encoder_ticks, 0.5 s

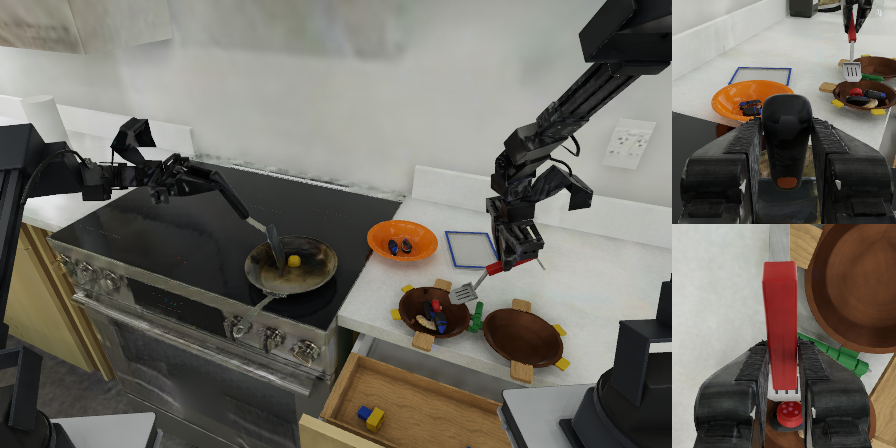R joints -1 18 28 -18 41 104, 365 -339 137, 3 -21 -98, -100 6 -4, 16. L joints 10 65 -43 -81 103 115, 547 201 232, -6 -100 -3, -100 6 0, 28. Camera -186 16 596, 84 -6 -54, -8 -100 0
2037,2251,2371,1844,2515,3235,16,2164,2785,1559,1126,3223,3361,28

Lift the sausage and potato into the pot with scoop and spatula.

2052,2262,2367,1825,2528,3250,0,2164,2785,1559,1126,3223,3361,0
